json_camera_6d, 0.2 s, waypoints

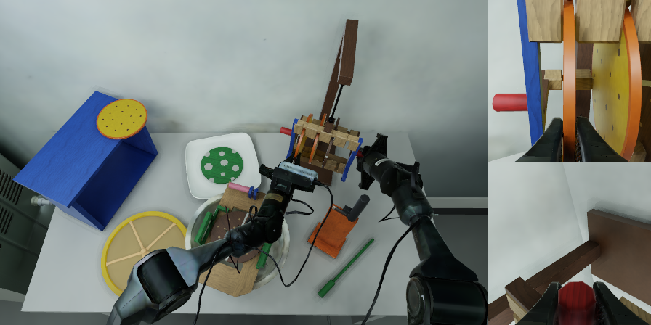R 322 -22 884, -1 -30 96, -24 93 29, 17. L 133 -14 848, 40 -75 52, 92 33 -22, 6. Camera 944, -2 -51 -86
{"right": {"position": [0.322, -0.022, 0.884], "rotation": [0.970, 0.229, 0.080, -0.242, 0.927, 0.286], "gripper": 0.017}, "left": {"position": [0.133, -0.014, 0.848], "rotation": [0.004, -0.567, -0.824, 0.917, 0.331, -0.223], "gripper": 0.006}}

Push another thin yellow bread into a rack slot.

{"right": {"position": [0.321, -0.021, 0.884], "rotation": [0.976, 0.204, 0.077, -0.217, 0.938, 0.271], "gripper": 0.000}, "left": {"position": [0.134, -0.028, 0.855], "rotation": [0.007, -0.566, -0.825, 0.914, 0.338, -0.224], "gripper": 0.001}}
